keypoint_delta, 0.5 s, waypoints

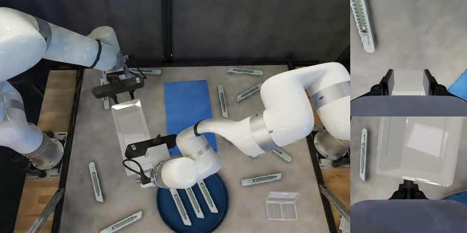R -112 910 204, -46 88 15, 84 37 39, 0. L -206 911 508, 9 95 -30, 95 0 30, 50. Camera 978, -1 90 43, 100 1 0

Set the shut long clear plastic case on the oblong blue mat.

R512500510502500503502499503 L519501511494500497502500502
